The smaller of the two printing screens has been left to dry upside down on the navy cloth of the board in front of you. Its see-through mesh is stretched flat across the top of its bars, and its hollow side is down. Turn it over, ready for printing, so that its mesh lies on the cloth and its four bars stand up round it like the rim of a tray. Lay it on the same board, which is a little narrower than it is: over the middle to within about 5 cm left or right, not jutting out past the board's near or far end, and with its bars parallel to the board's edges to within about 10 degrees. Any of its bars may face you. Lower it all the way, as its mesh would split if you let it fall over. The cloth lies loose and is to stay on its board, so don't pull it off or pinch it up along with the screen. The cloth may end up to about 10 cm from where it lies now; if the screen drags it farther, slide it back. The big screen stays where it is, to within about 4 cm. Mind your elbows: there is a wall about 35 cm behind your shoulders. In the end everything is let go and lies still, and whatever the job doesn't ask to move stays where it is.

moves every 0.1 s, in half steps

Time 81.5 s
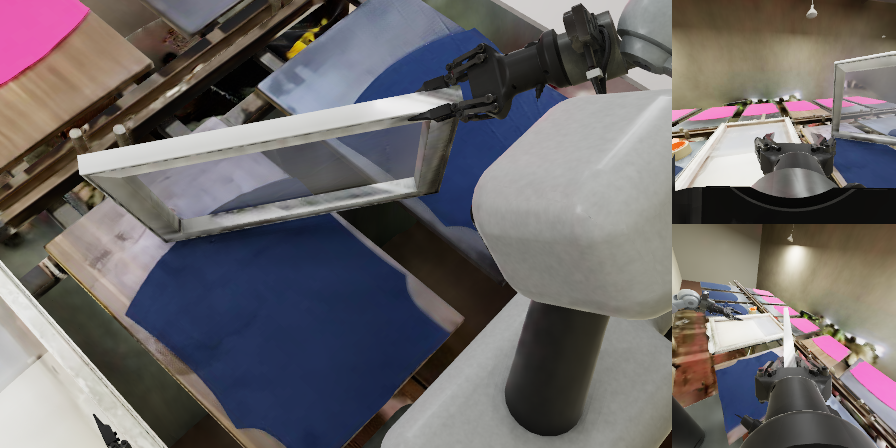C559 R523709416413550501485471595026e662666360 L415759327449527582585500553089e515767211

R476490520469520490490e478472538
R482498529468518494490
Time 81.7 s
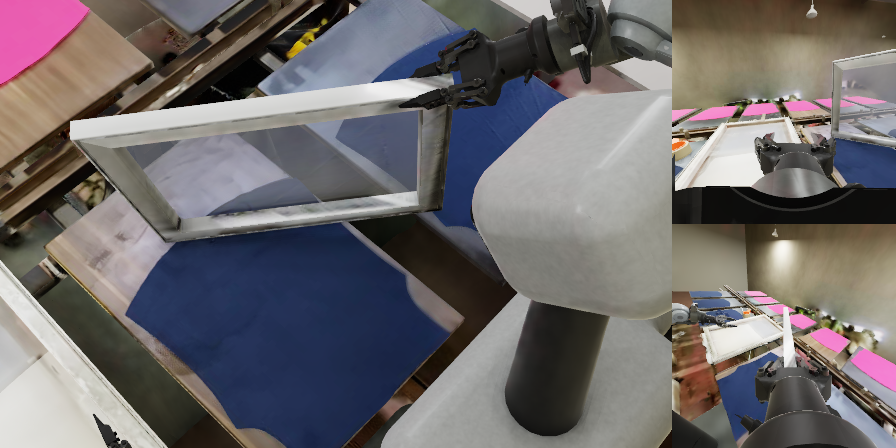C559 R520707420414551503493482598026e660664364 L415759327449527582585500553089e515767211

R486502535468518494490
R494506543465520495490
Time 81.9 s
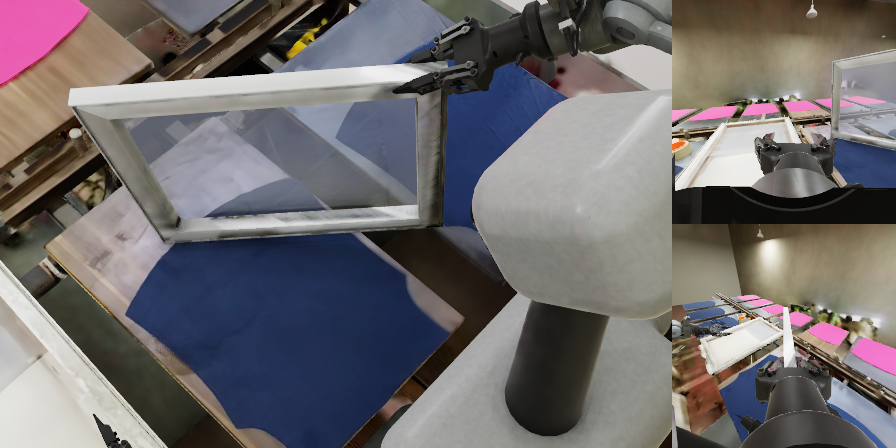C559 R519706425415552504501494600026e658661367 L415759327449527582585500553089e515767211

R499510546466518498490
R508518550464518501490
